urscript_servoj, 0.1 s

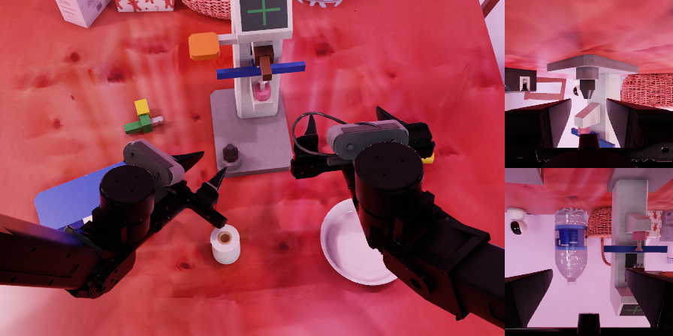R joints 38 80 38 25 30 8, 365 -117 189, 95 14 -26, -15 99 0, 88. L joints -32 104 29 55 5 2, 361 70 66, 76 -56 -33, 59 80 0, 45. Camera 0 0 711, 48 1 -88, 2 -100 0
servoj([0.6627, 1.3929, 0.6606, 0.4293, 0.5204, 0.1444]) # right
rq_move(0) # right
servoj([-0.5545, 1.8134, 0.5090, 0.9636, 0.0833, 0.0316]) # left
rq_move(125) # left

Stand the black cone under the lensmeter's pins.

servoj([-0.5555, 1.8362, 0.5203, 0.9733, 0.0966, 0.0352]) # left
rq_move(127) # left
